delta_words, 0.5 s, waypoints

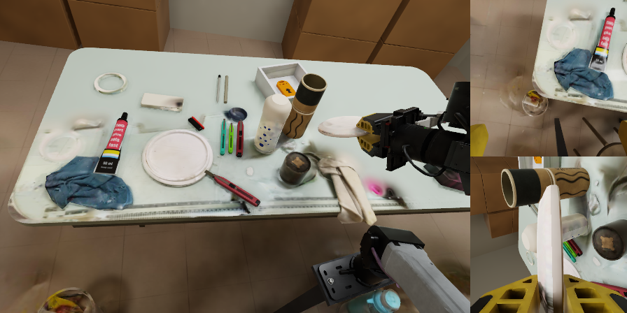R 308 379 378, -37 57 73, 26 82 -51, 14. L -337 286 243, -16 86 48, 95 1 30, 94. Camera 609, 11 79 60, 99 -13 0

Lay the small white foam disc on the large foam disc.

R left 144 up 36 away 29 tipaway 6 ccw 8 tipleft 4 close 14 L right 0
